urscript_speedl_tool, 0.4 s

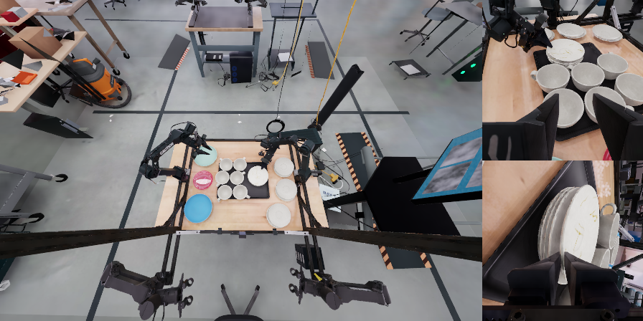R 167 997 381, -44 56 -70, -34 -83 -44, 4. L -218 814 432, 84 47 -28, -30 -2 -95, 32. Camera 1055, 0 91 41, 100 0 0

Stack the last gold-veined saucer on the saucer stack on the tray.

speedl(in_tool([0.001, 0.012, 0.006, 0.51, -0.03, 0.03]), a=5) # right
rq_move(206) # right
speedl(in_tool([0.000, 0.000, 0.000, 0.00, 0.00, 0.00]), a=5) # left
rq_move(153) # left
